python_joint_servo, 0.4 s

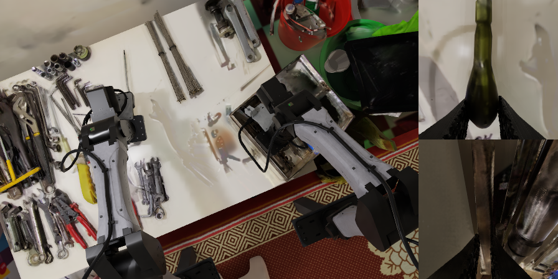R joints 9 105 69 -65 -15 -9, 265 -145 39, -22 22 -95, 25 -93 -27, 14. L joints -5 127 103 -57 2 9, 459 181 37, 14 -5 -99, -26 -97 1, 32. Camera 295 22 874, 6 -3 -100, -40 -92 0
right.servo_j([0.154, 1.824, 1.197, -1.130, -0.259, -0.163])
right.gripper.move(0.014)
left.servo_j([-0.096, 2.218, 1.792, -0.999, 0.036, 0.155])
left.gripper.move(0.032)

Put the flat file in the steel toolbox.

right.servo_j([0.157, 1.841, 1.169, -1.048, -0.279, -0.145])
right.gripper.move(0.000)
left.gripper.move(0.000)
